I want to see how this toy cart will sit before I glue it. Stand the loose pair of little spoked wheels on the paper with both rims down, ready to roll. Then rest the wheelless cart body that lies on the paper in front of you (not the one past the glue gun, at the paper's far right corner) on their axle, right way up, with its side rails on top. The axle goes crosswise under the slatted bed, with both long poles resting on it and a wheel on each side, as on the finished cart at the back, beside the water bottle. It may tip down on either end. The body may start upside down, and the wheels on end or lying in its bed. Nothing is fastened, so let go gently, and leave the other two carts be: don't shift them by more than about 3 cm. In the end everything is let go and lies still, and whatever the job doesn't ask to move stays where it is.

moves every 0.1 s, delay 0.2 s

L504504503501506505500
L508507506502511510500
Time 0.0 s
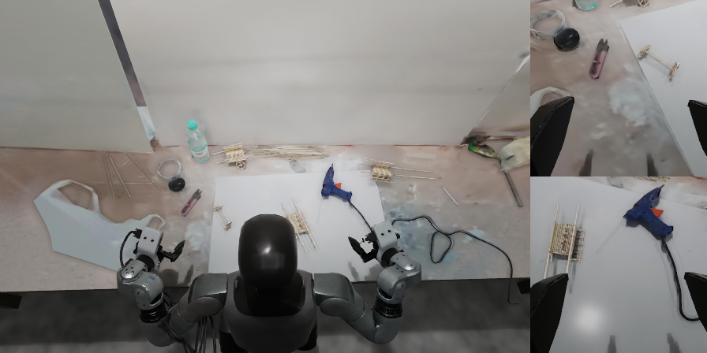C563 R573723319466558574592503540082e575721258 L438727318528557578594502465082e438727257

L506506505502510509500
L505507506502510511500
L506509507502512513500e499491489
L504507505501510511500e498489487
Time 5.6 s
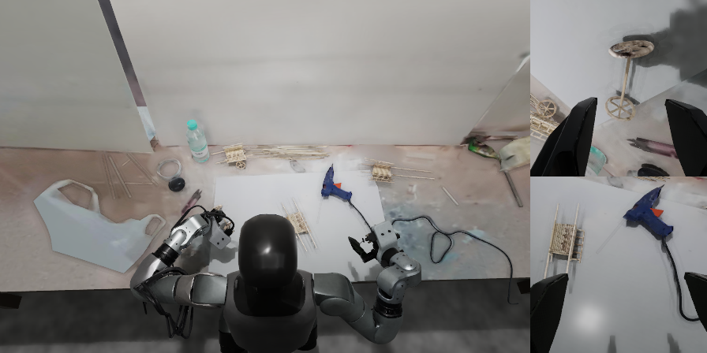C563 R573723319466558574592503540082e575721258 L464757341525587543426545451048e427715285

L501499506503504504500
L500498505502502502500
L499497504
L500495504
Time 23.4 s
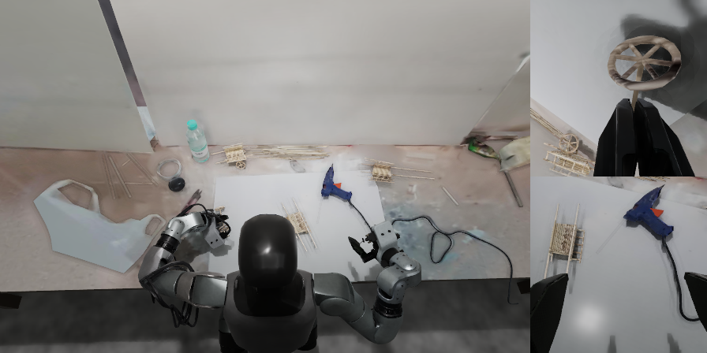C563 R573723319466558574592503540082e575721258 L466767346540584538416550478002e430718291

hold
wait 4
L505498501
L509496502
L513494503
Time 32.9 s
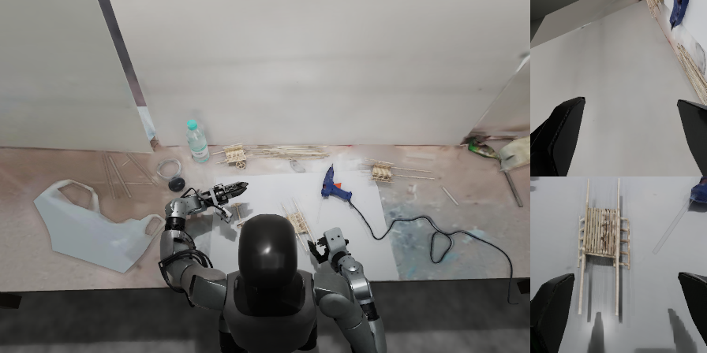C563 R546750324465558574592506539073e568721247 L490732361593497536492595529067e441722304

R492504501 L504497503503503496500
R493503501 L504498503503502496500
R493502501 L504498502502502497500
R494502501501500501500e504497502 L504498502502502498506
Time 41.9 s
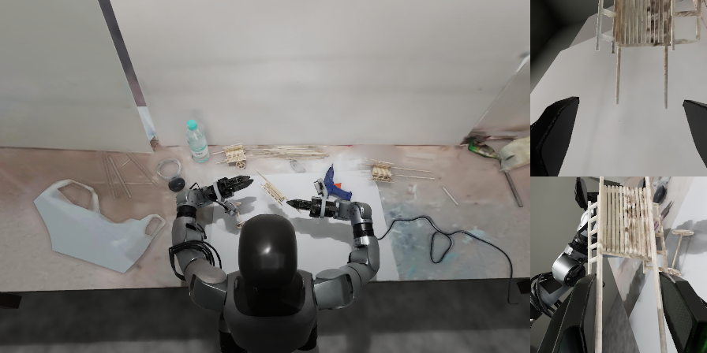C563 R521731346402506518512593534040e572720299 L494727366593475527513592538075e448719313

hold
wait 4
L505499501
L509499503
L511497504
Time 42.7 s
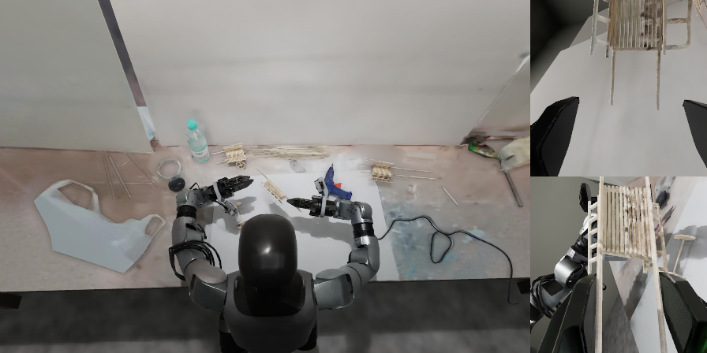C563 R521730346402505519511593535040e572720299 L494727366593475527513592538075e449719313

L509495505
L508496505501499498493
L508497504501500498493
L507497504
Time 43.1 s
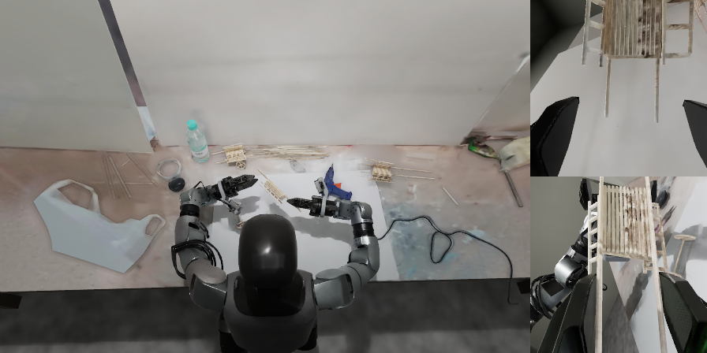C563 R521730346402505519511593536040e572720299 L498727366593476527513592537073e450719314

L506499503
L506500503
L505500503
L504500502
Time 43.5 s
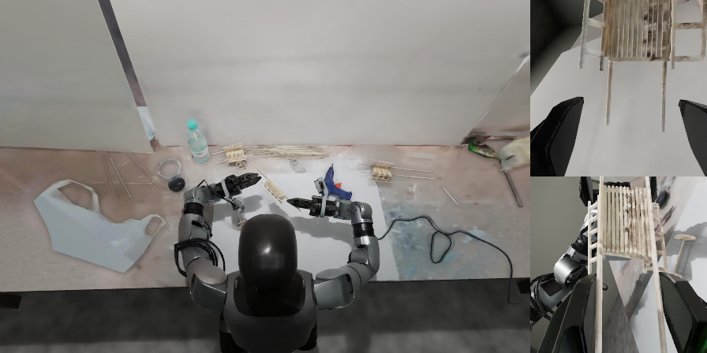C563 R521730346402505519511593536040e572720299 L500726367593474526515591538068e452719315

L504500502
L504499502
L504498502
L504499502
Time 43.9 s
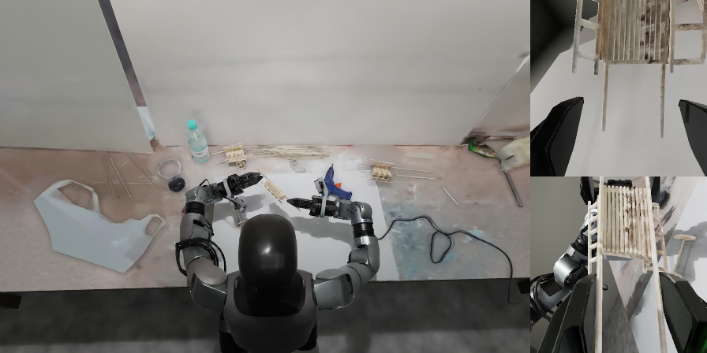C563 R521730346402505519511593536040e572720299 L502726368593474526514591538068e453719316

L504499502
L504498502
L504498503
L504497503
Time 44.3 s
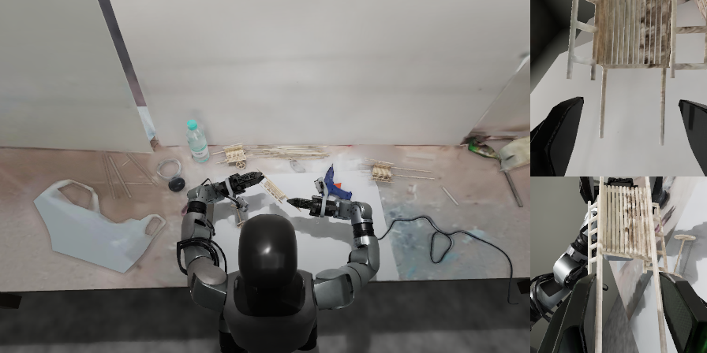C563 R521730346402505519511593536040e572720299 L503726368593475526514592538068e454719316

L504497503
L504499502
L504499502
L503498502
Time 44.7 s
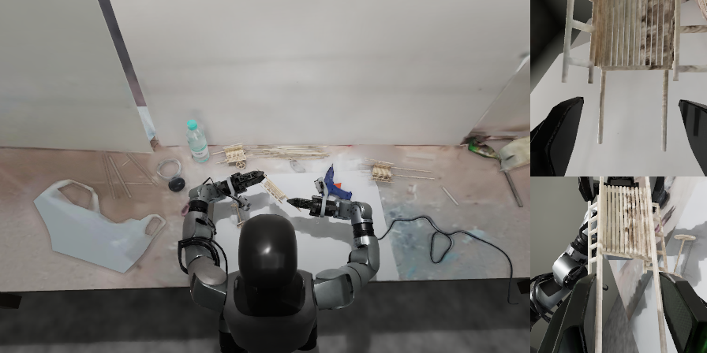C563 R521730346402505519511593536040e572720299 L504726369593475526514591538068e455718317

L501498501500500499493
L501498501499500499493
L501498501500500499486
L501499500500500500486
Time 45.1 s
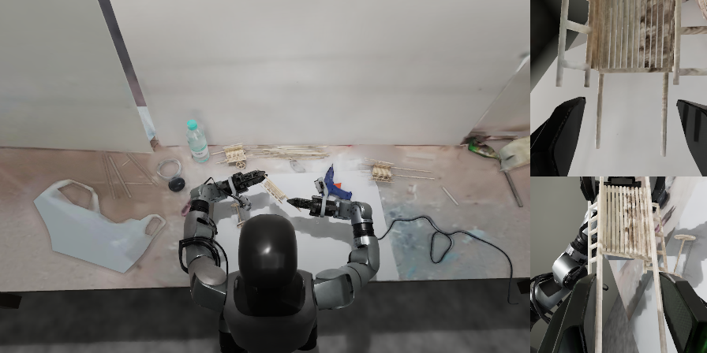C563 R521730346402505519511593536040e572720299 L505726369593475526514592538064e456718317

L500499500500500500486
L500499500500500499486
L499499500500499499486
L499499500500499500486
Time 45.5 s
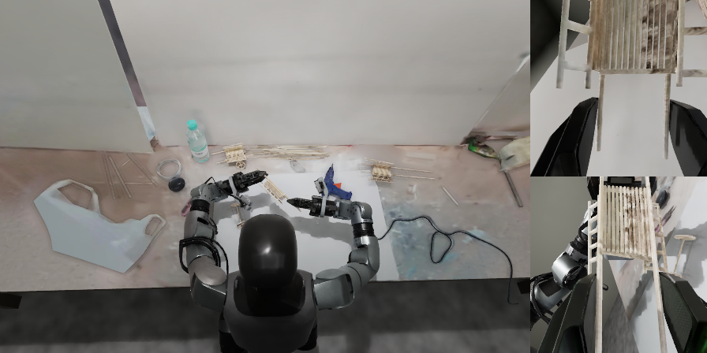C563 R521730346402505519511593536040e572720299 L506726369593475526514592538046e456718317

L499499500500500500493e497497500
L499500500500500500493
L500500500500500499493
hold
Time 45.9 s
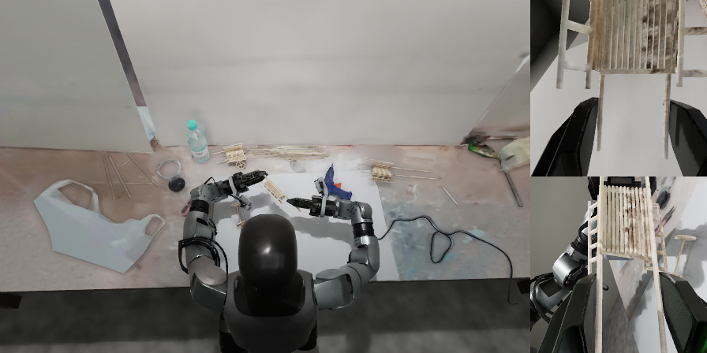C563 R521729346402505519511593536040e572720299 L506726369593475526514592538046e455718317

hold
hold
hold
R500500500500500500523
R500500500500500500523
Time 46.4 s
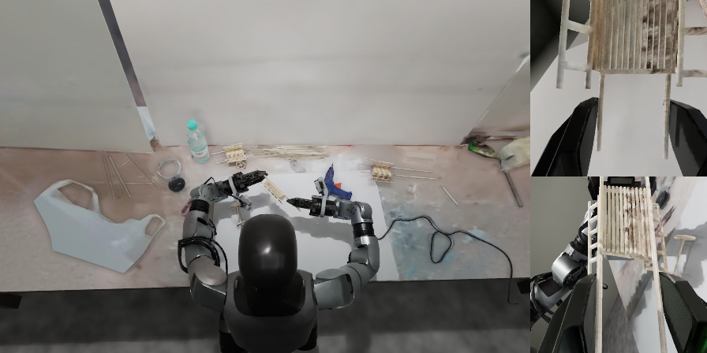C563 R521730346402505519512593536040e572720299 L505726369593474527515592538046e455718317

R500500500499500500515
hold
hold
hold
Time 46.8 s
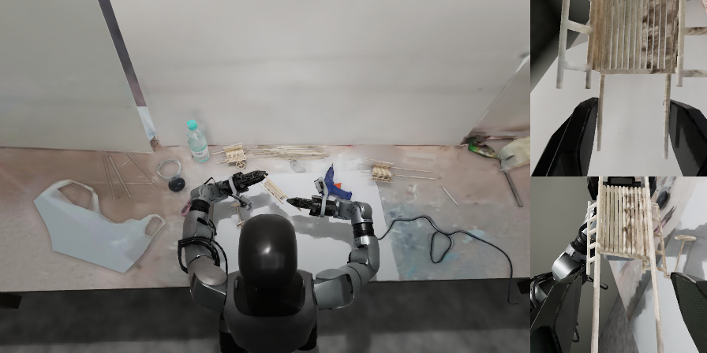C563 R521730346402505519511593536061e572720299 L506725369593473527515591538046e455718317

hold
R506500499500500500519 L498501500499500501490
R512500498501500500519 L495502499
R517500497501500499511 L494503498498499501490
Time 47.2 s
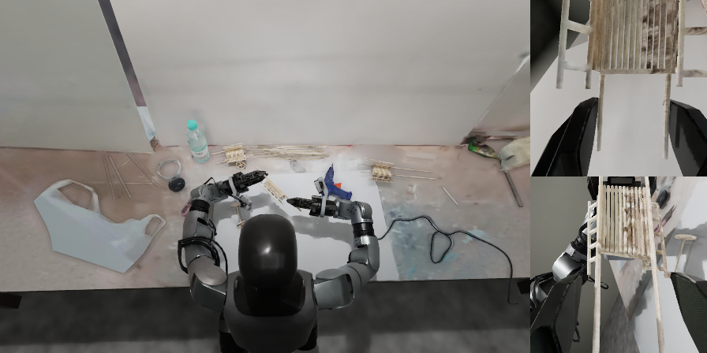C563 R521729346402505519511593535066e572720299 L505725369593474527515591538046e455718317

R518503496 L494503497497499501490
R518503496 L494501497497499500490
R515504497 L496499498
R515503497500501497500 L495502498496498500490
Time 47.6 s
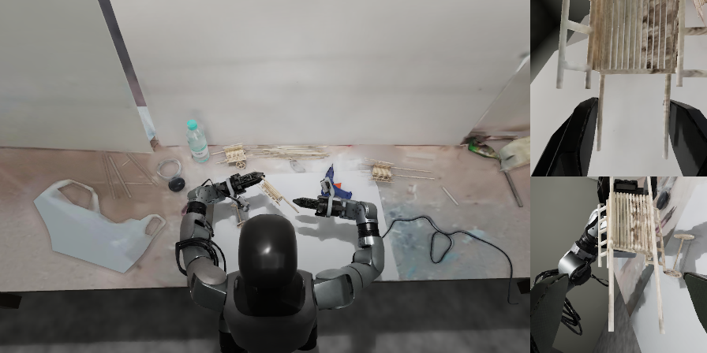C563 R526728345402504519511592537081e574718298 L503727369593476528513593536046e453719315

R516503497501502496500 L493504497493496501490
R518502496502502496500 L492503496492495501490
R513501497502501498500 L495498497495497500490
R511500498503501497500 L494499497491495500490
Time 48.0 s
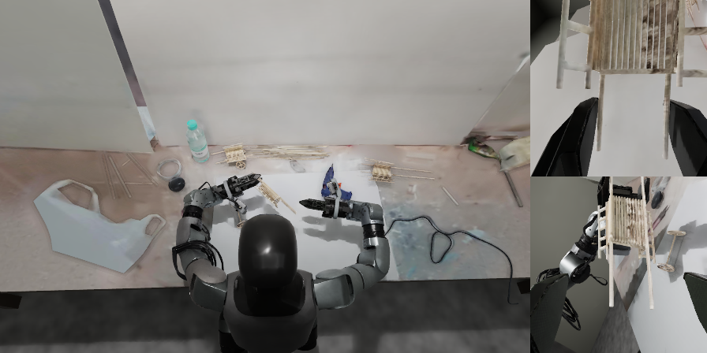C563 R531728345402506520513592537081e576716297 L501729368592481533509595530046e450721313

R511500498504502495500 L492504496486493502490
R512501498505503493500 L489505494482491502490
R512500498505503493500 L489503495482490503490
R511499499505503494500 L489501495482490502490
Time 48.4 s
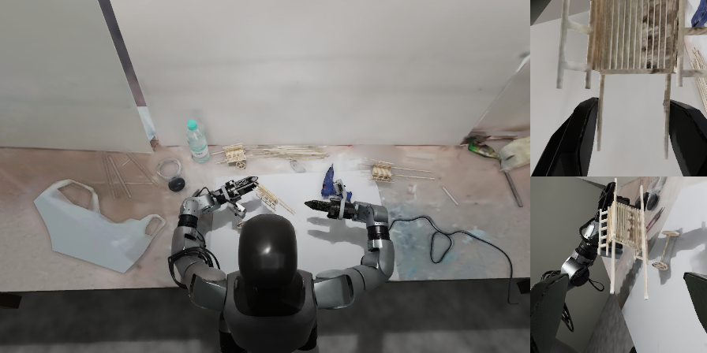C563 R535728344403508522517590540081e578714294 L498733366590490541504599516046e446725306

R512498499506504494500 L489500496482489502490
R511498499506504494500 L489504495481490503490
R512497499506503494500 L488505495481489503490
R512497499506503494500 L488506494481489503490
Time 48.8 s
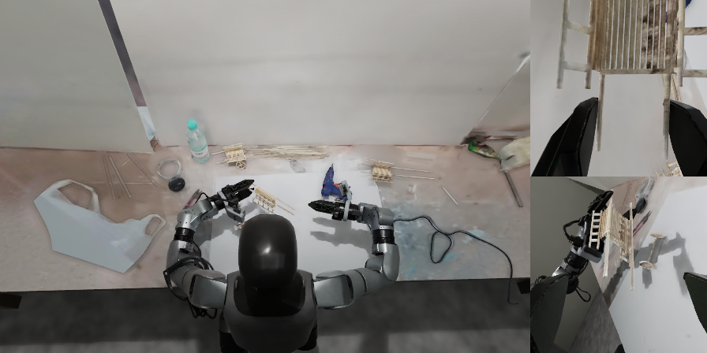C563 R538728343404514526525586544081e580713291 L495736363585506553498600493046e443729298

R512498499506503494500 L488507494481489503490
R512499499506504493500 L488507494481489503490
R512498499506504493500 L487508494480489504490
R512498499505504493500 L487510493480489504490
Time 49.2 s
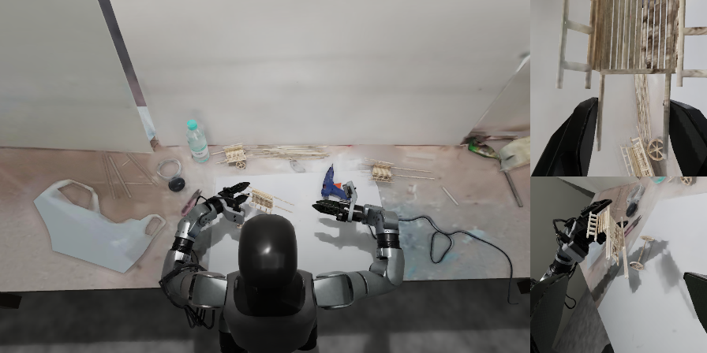C563 R542727343406518530531582548081e582712288 L491739360577523560495595470046e440730291

R512497499506503494500 L487510493480489504490
R512498499506503494500 L487512492480489505490
R512498499506503493500 L486512492479489505490
R513498499505503492500 L486513491479489505490
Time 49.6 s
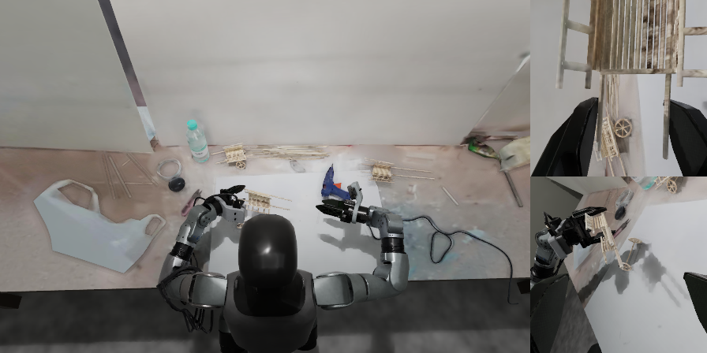C563 R545726342409522535538576552081e583710285 L487742358568542561495585447046e439730289

R513499499505504492500 L486513491479489505490
R513499499505504493500 L487513492479489505490
R513499499506504493500 L487513491479489505490
R514499500506504492500 L487514491479489505490
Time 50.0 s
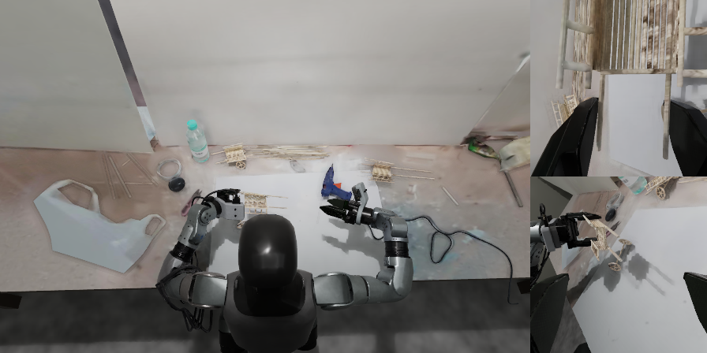C563 R548725342412525540545571555081e584709282 L483745354557560556498569428046e438729290

R513499500506504492500 L486514491480489505490
R510499500504503494500 L489510494487492504490
R509499500504502494500 L489509495488493505490
R510500499503502494500 L489508495488493505490
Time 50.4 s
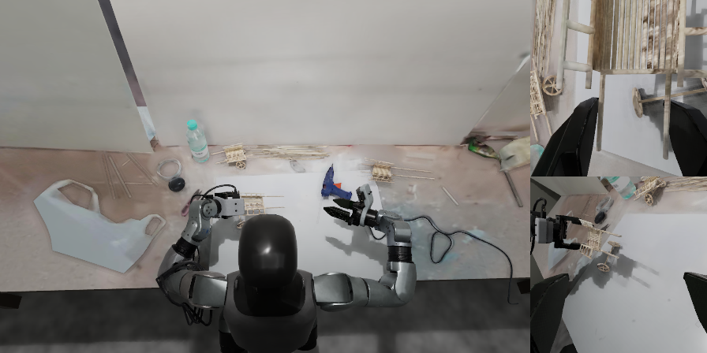C563 R552724342415528545551564557081e585708279 L480749351549575545504550413046e439728294

R510501499503503494500 L489508496488492505490
R510500499503502495500 L488510495488492505490
R509500500503502495500 L488509496489492505490
R509501499503502495500 L488508497489492504490
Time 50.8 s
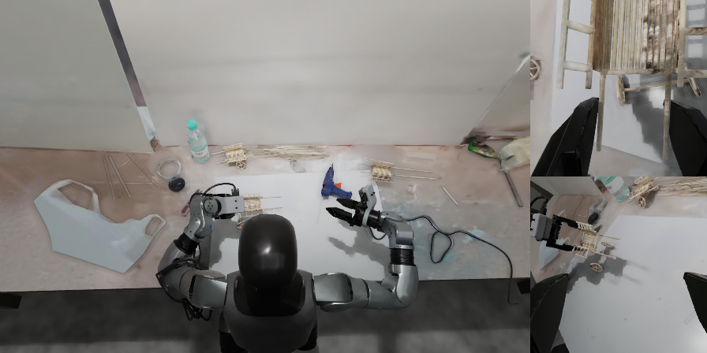C563 R554724341417530548555560558081e585708277 L478751349543582537508537407046e439726297

R509501499502502495500 L489507498491493504490e494487507
R508501499502502495500 L490507498492494504490e493486507
R507501499502502496500 L493507495491495502490
R507501499502502496500 L496507496492495501490
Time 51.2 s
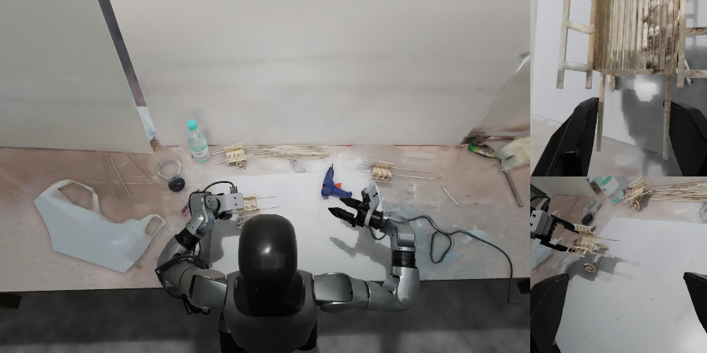C563 R556723341419531550558556559081e585707276 L475752348536588530514527405046e439723300

R507501499502502496500 L493505498493495502490
R507502499501502496500 L493504498494496502490
R506502499501502496500 L493504498494496502490e496490505
R505502499501502497500 L494503499496497502490e496489504
